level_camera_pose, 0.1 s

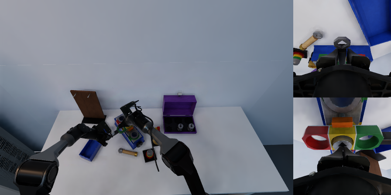R -121 785 505, -32 85 43, -80 0 -60, 0. L -231 814 417, 40 87 30, -61 0 79, 18. Camera 916, 0 74 67, 100 0 0
R470696376468585543420500440000 L442703354540587530439500579018

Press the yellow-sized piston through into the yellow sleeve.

R471701375470587540420500440000 L442703354540587530439500579000
